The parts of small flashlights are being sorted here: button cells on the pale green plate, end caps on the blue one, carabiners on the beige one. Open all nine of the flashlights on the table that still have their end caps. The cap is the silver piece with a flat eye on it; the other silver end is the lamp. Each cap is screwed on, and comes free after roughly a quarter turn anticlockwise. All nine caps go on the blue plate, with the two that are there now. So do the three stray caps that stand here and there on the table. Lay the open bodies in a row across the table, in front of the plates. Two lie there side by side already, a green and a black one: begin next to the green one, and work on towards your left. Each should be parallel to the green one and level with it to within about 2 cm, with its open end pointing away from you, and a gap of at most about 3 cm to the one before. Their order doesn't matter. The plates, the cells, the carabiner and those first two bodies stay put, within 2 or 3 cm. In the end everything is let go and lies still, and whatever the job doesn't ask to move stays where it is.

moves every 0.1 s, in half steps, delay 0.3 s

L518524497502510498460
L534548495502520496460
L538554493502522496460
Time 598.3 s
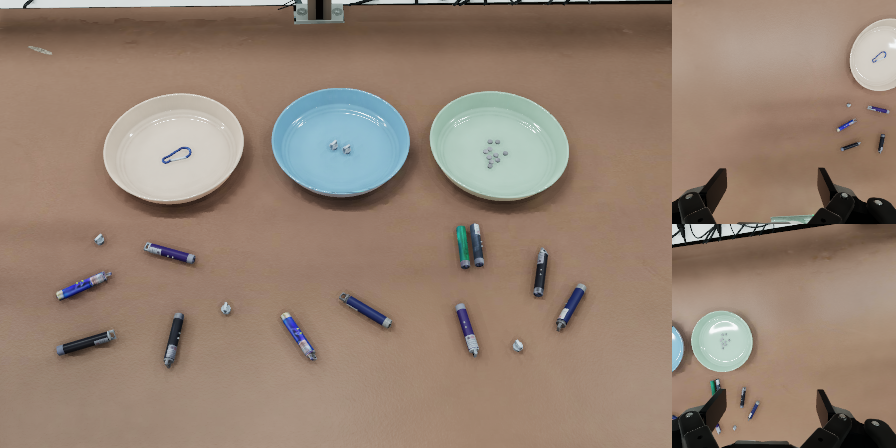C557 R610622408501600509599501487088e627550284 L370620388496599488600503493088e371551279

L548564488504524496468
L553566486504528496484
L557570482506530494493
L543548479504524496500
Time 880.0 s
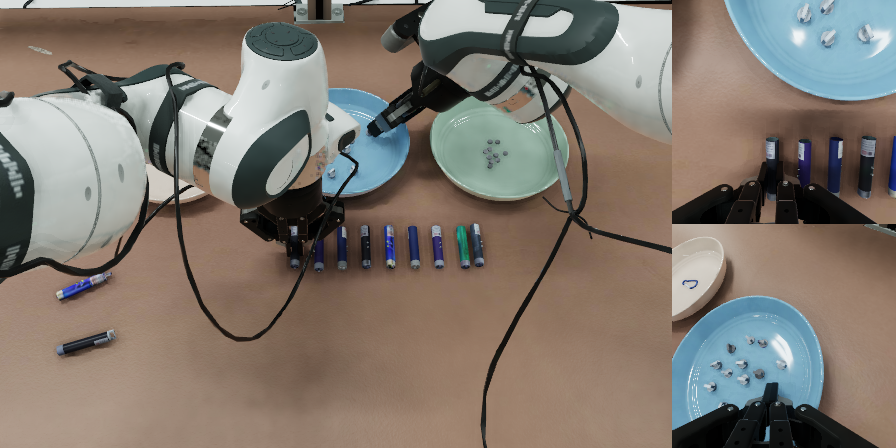C557 R517709426443581511557530577003e596605321 L490714377500600499600500502012e429592292

R500500498500500500510 L500500500500500500505
hold
hold
hold
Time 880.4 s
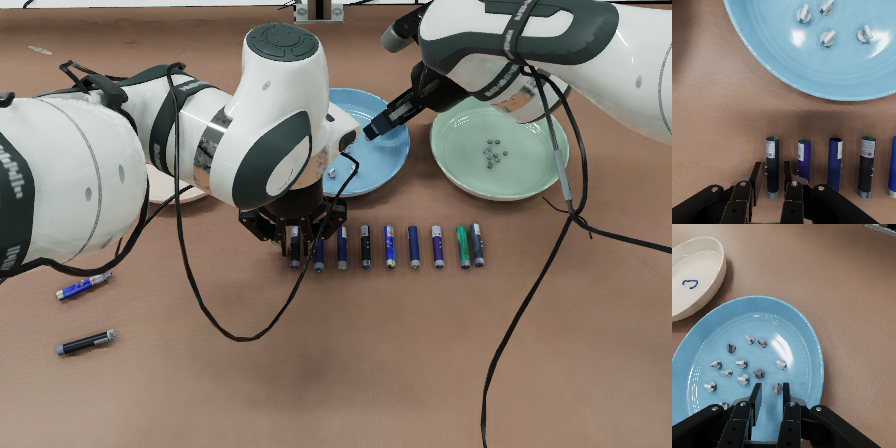C557 R517709426443581511557530577024e596605321 L490714377500600500600500501025e429592292

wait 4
R502464498498504500500 L498466498
R500430498496506502500 L496432498
R502386494486510502500 L474408493500512500500
R504352486478512501500 L451390484498524500500
R515354465474510501500 L421406473498532500500
R526370449474508501500 L397428460496536500500
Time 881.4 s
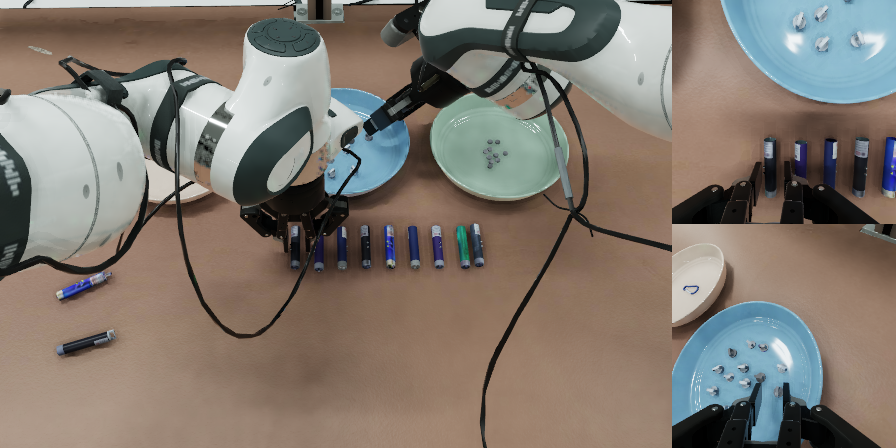C557 R517706428442581512558531575024e596603320 L491711378500600500600500501025e428591291

R532394435476508499500 L386452450496538500500
R532438441480504497500 L410472453496528500500
R537454427480502495500 L414482451498528500500
R541462415478502495500 L412486453498532498500
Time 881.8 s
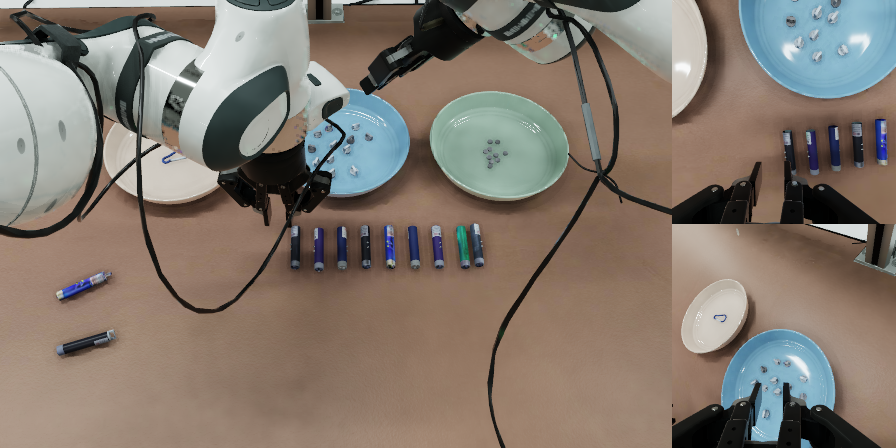C557 R516683426440580507562540567024e599592317 L482698379500600501599500485025e422581289

R545458404476502497500 L404486453498536498500
R541460417480502497500 L421484459498528498500
R543458411480500497500 L417482457498528498500
R543458403478500499500 L416482455500530496500
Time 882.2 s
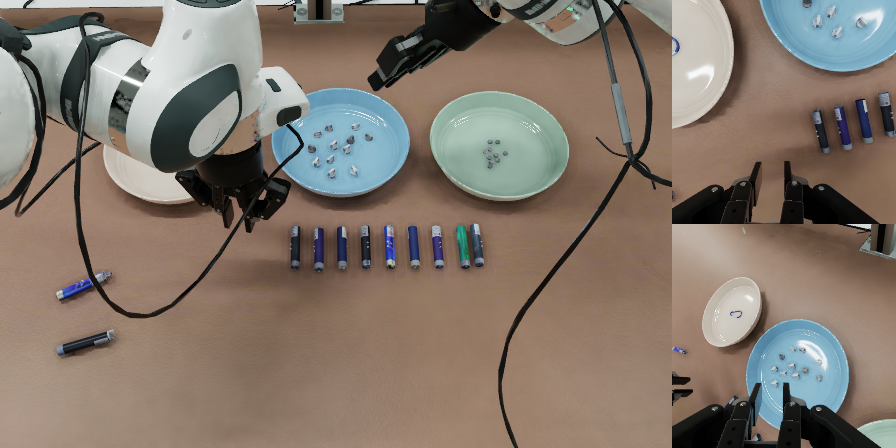C557 R518678418441580502563545563024e601583313 L470697376499600500596501471025e417573287

R546460394476498499500 L406486453500534496500
R541466411480498499500 L424486455498528496500
R541464409480498499500 L420486453498528496500
R541464403478496501500 L418486453498532496500
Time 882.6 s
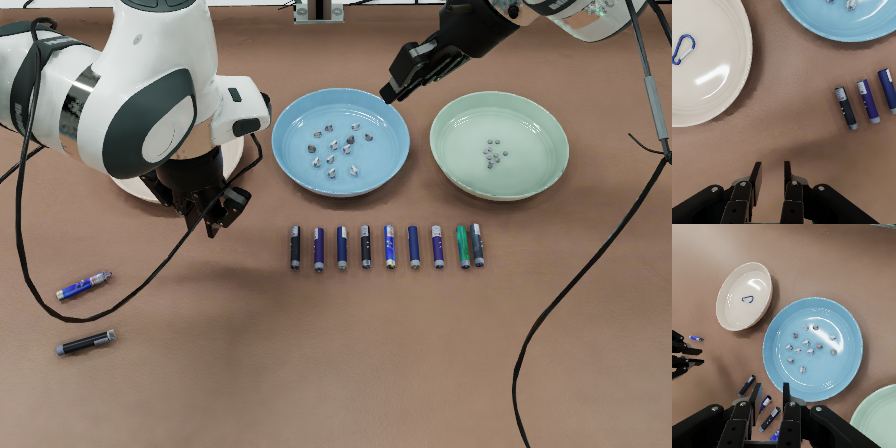C557 R521674409441581496564549559024e603576309 L461696374498600500592502460025e412568286

R544462393476496501500 L408488451500536496500
R539466413480496501500 L426488455500528496500
R539464411480496501500 L424488453498528496500
R539462405478494501500 L420490451498532496500
